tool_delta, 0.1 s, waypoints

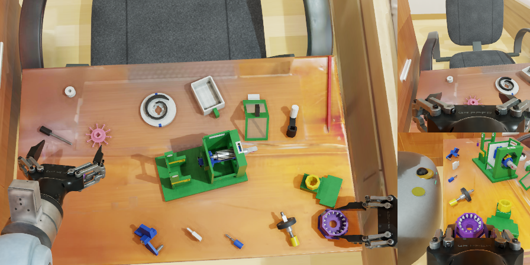R 269 1070 165, -79 60 7, 8 0 100, 50. L -227 968 294, 9 60 79, 99 -2 -10, 104. Camera 1099, 0 95 31, 100 0 0

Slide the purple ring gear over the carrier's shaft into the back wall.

R500500501500500501489
